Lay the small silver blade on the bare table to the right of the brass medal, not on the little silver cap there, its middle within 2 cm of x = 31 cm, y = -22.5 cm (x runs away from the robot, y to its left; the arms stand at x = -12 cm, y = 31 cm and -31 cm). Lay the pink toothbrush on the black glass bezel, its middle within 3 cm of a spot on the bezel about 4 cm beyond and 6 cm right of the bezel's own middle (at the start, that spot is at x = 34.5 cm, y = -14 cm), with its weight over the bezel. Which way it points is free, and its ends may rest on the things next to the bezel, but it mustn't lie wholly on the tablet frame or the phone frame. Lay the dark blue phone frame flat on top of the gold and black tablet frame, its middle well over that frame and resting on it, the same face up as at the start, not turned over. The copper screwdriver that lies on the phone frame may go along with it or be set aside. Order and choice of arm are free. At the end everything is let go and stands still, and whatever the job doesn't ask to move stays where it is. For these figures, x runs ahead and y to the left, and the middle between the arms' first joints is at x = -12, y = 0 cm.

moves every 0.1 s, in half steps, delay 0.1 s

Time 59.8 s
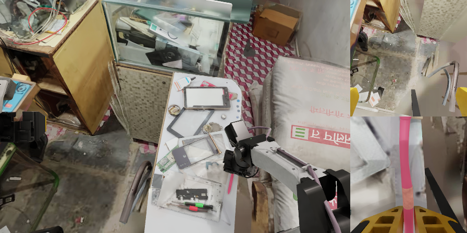C563 R554708304502600502596498472008 L409627312500587549600500500094

R497474505496504501506
R496450508494506500500
R482432542499472503500
R469426582508440506500
R459444604509408508500
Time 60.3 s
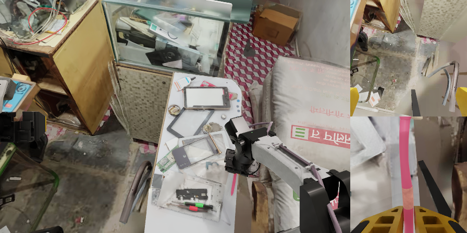C563 R553699306504600498598496482008 L409627312500587549600500500094

R457472603503390503500
R457490597500380500500
R457490597500374500500
R458488601502372499500
